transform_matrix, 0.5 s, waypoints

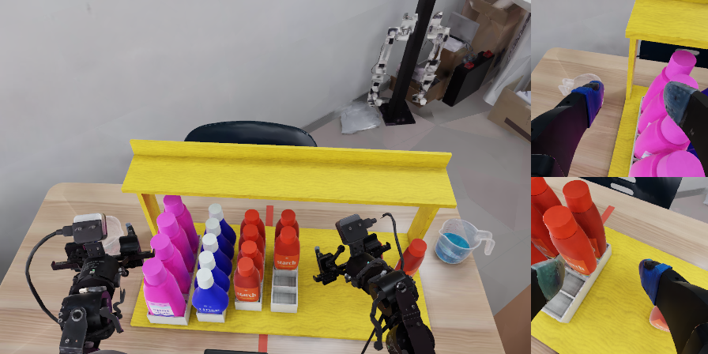R 370 -136 214, 76 41 -51, 48 -88 0, 60. L 322 280 312, 93 18 -31, 19 -98 0, 48. Camera -79 -25 940, 65 4 -76, 5 -100 0
right matrix: 0.446 0.477 0.758 0.370 0.242 -0.879 0.411 -0.136 0.862 0.000 -0.507 0.214; gripper: 0.060
left matrix: 0.303 0.190 0.934 0.322 0.062 -0.982 0.180 0.280 0.951 0.003 -0.309 0.312; gripper: 0.048

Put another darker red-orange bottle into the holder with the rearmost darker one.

right matrix: 0.563 0.448 0.695 0.357 0.290 -0.894 0.341 -0.344 0.774 0.009 -0.633 0.210
left matrix: 0.302 0.189 0.934 0.322 0.061 -0.982 0.179 0.280 0.951 0.003 -0.308 0.312; gripper: 0.049
